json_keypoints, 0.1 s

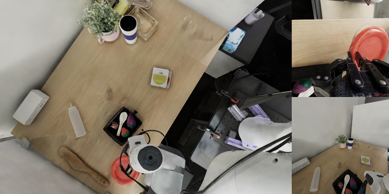R 465 430 114, 3 37 -93, 7 93 37, 16. Camera 537 194 902, 4 -7 -100, -86 -51 0
{"arm": {"points": [462.0, 385.6, 225.9, 463.9, 413.1, 107.7, 466.2, 446.3, 120.9]}}

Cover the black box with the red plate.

{"arm": {"points": [493.7, 347.7, 236.9, 493.1, 381.7, 121.4, 492.5, 400.5, 128.7]}}
